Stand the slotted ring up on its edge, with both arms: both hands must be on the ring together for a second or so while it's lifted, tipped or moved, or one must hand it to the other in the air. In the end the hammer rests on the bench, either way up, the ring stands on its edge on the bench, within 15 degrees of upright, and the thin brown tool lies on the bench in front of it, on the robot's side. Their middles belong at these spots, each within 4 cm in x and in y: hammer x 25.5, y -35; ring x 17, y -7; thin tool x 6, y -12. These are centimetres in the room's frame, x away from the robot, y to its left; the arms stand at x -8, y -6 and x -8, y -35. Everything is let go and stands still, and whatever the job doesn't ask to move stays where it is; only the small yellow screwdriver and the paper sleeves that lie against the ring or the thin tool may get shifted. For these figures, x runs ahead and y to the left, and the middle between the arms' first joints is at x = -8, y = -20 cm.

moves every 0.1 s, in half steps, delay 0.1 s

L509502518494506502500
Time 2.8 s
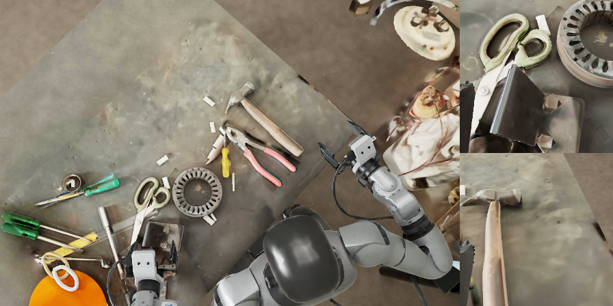C580 R558802314441530575579503561080e610788239 L454804250500558581600495503080e479801193

L520504537491514504500
L534508562484524508500
L543514574479528508500
L548520582476532509500
L553530583472532506500
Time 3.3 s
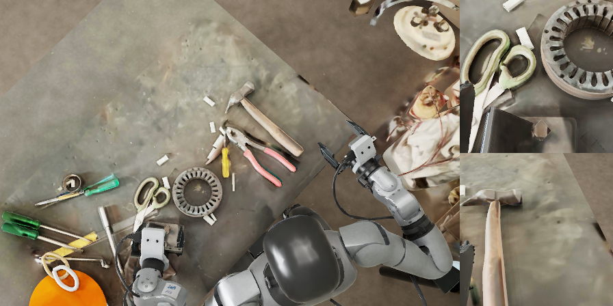C580 R558802314441530575579503561080e610788239 L460804261509565576599500488080e470798200

L553538583472532506500
L555544582470532505500
L558548579469532503500
L554556576470532505500
L547566572469530508500
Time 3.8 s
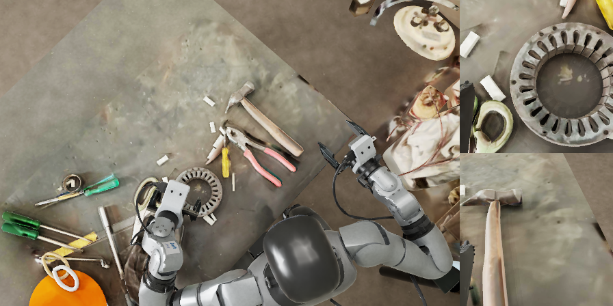C580 R558802314441530575579503561080e610788239 L471810281521577560593504463080e457789220

L543566574471530509500e496466596
L536566572474528510500e505470592
L534566568476526509500
L528556558480522510500
L516542554487518511500
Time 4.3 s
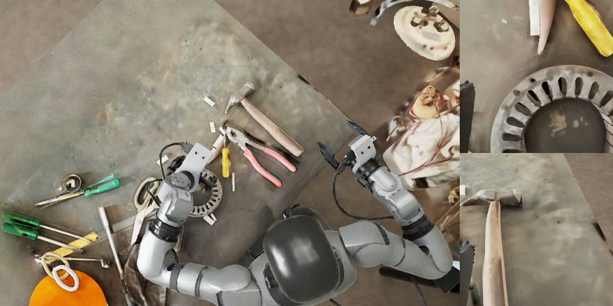C580 R558802314441530575579503561080e610788239 L481822296528588538582498443080e457784240

L502520533495510508500
L498502522502504506500
L494488513505500502500
L497482516507500502500
L499482515507500502500
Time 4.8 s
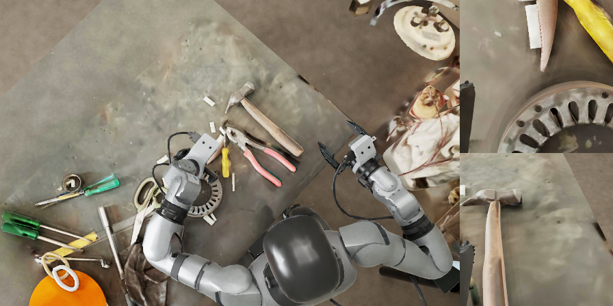C580 R558802314441530575579503561080e610788239 L482829300527591530579497439080e460783247

L499480515509500501500
L501484513507500502500
L500486511
L498492505
L499496503
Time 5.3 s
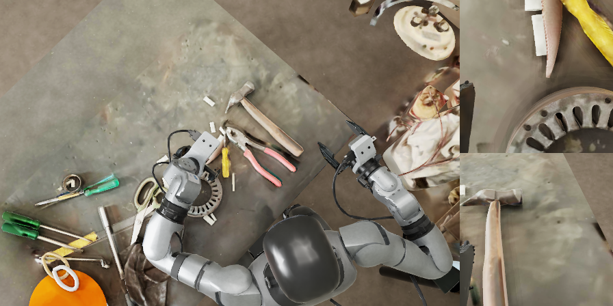C580 R558802314441530575579503561080e610788239 L482826301527591532579499438080e460783247

hold
hold
hold
L507514508491500505483
L514528514485500512483
L517552521474498521462
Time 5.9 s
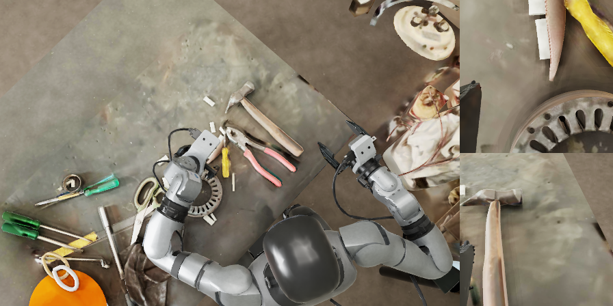C580 R558802314441530575579503561080e610788239 L483826303526591532578499438069e462783250

L516570520465496526471
L506576517469496525471
L495578508474494523486
L486562503486496514492
L490544502495498508500
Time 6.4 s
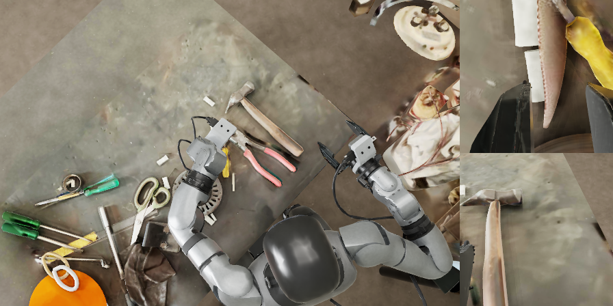C580 R558802314441530575579503561080e610788239 L488840307513598514579498439025e474784263

L487532499
L496534495
L497522499
L499512498
L497506499499502503477
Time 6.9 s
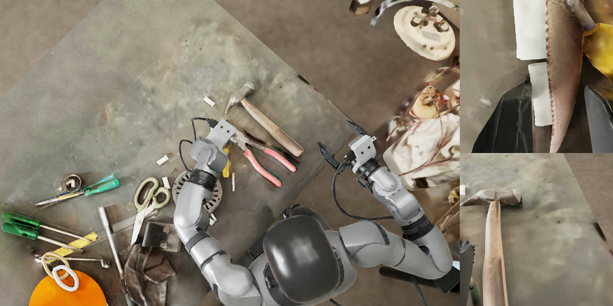C580 R558802314441530575579503561080e610788239 L488845307512598513580498440024e476787263

L497506497499502503477
L499506496499502503488
L499506496499502503488
L499506496499502503488
L499490496
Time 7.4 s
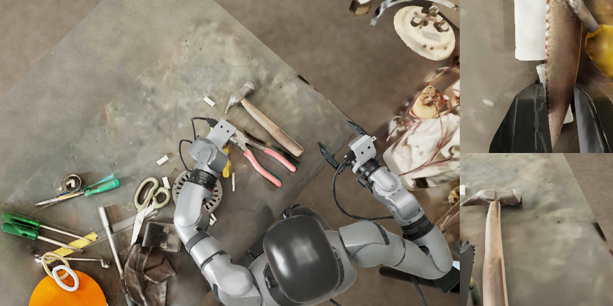C580 R558802314441530575579503561080e610788239 L487845308512598513580499439014e476787263

L499472496
L497460493
L498452494
L490464478
L480474465
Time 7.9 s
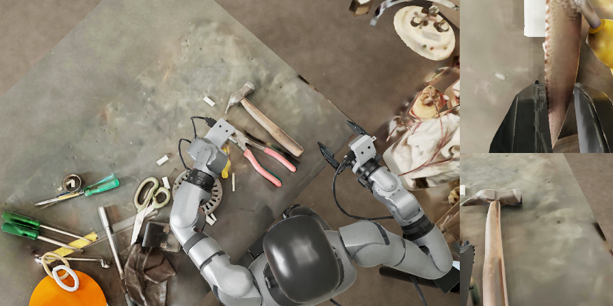C580 R558802314441530575579503561080e610788239 L486840306509599513579500439014e473784262

L487472447502514495490
L503466439503528492490
L516466445503534492490
L526470456503532492490
L522484474502520495490
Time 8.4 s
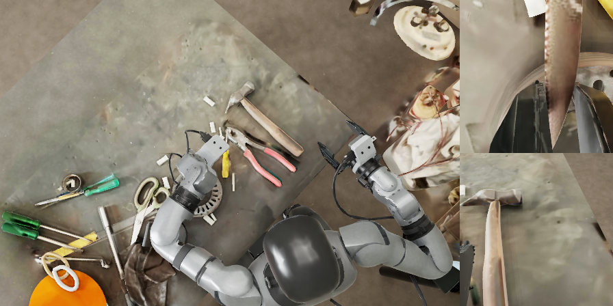C580 R558802314441530575579503561080e610788239 L482834296512598513571501429014e464781254

L513492489500510496490
L507498497
L504498499
L501496502
L501496502
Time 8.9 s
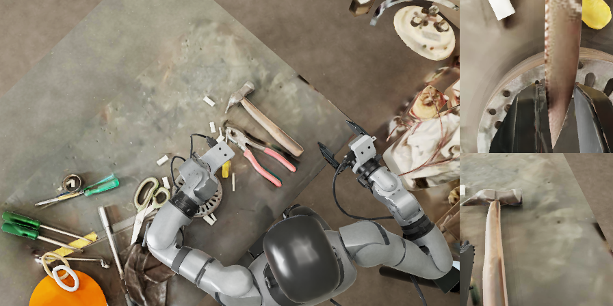C580 R558802314441530575579503561080e610788239 L484833293514598512565500424014e462780252

L501496502
L501496502
L501496502
hold
hold
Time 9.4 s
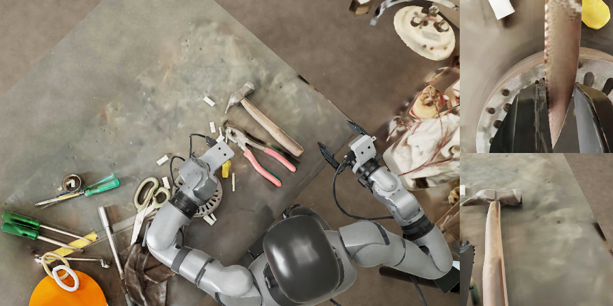C580 R558802314441530575579503561080e610788239 L484833293515598512566499425014e462780252

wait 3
L512500476500510500490
L523500453500520500490
L539502421500534500490
L549504404500544500490
R484510508497498497500 L554502394500548500490
